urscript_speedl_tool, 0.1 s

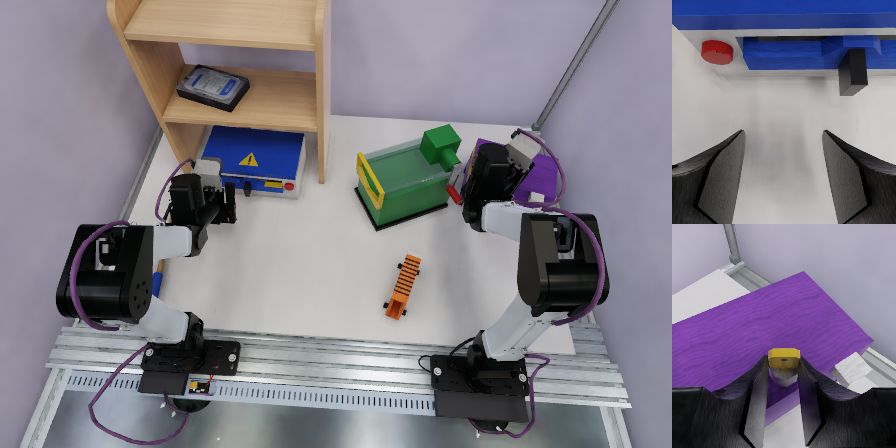R 439 721 590, 77 15 62, 63 -3 -78, 23. L -274 824 565, 9 50 86, 99 1 -11, 60. Camera 888, 2 85 52, 100 -2 0

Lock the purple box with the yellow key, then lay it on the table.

speedl(in_tool([0.000, -0.008, 0.002, -0.64, 0.02, 0.13]), a=5) # right
rq_move(255) # right
speedl(in_tool([0.000, 0.000, 0.000, 0.00, 0.00, 0.00]), a=5) # left
rq_move(79) # left
